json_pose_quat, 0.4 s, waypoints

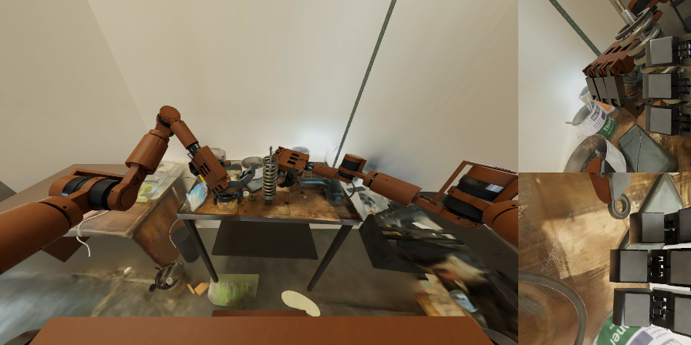R 667 -99 60, 2 -2 -100, -98 -19 -1, 18, tips -133 -59 126, -131 -90 119, -92 -105 117, -72 -130 105. L 622 112 190, 89 -46 0, -46 -89 0, 60, tips -135 57 130, -153 124 129, -129 152 128, -102 175 117. Base. Head 0 36. Camera 82 1 547, 81 0 -59, 0 -100 0
{"right": {"position": [0.667, -0.099, 0.060], "rotation": [0.003, 0.770, -0.637, 0.013], "gripper": 0.018, "thumb": [-0.133, -0.059, 0.126], "index": [-0.131, -0.090, 0.119], "middle": [-0.092, -0.105, 0.117], "ring": [-0.072, -0.130, 0.105]}, "left": {"position": [0.622, 0.112, 0.190], "rotation": [0.168, 0.687, -0.169, 0.686], "gripper": 0.060, "thumb": [-0.135, 0.057, 0.130], "index": [-0.153, 0.124, 0.129], "middle": [-0.129, 0.152, 0.128], "ring": [-0.102, 0.175, 0.117]}, "base": [0.000, 0.000, 0.000], "head": [0.000, 0.629]}

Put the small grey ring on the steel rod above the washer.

{"right": {"position": [0.669, -0.104, 0.107], "rotation": [0.005, 0.769, -0.639, 0.010], "gripper": 0.017, "middle": [-0.092, -0.104, 0.117], "ring": [-0.071, -0.130, 0.105]}, "left": {"position": [0.616, 0.113, 0.189], "rotation": [0.159, 0.689, -0.168, 0.686], "gripper": 0.059, "thumb": [-0.135, 0.058, 0.130]}, "head": [0.000, 0.628]}
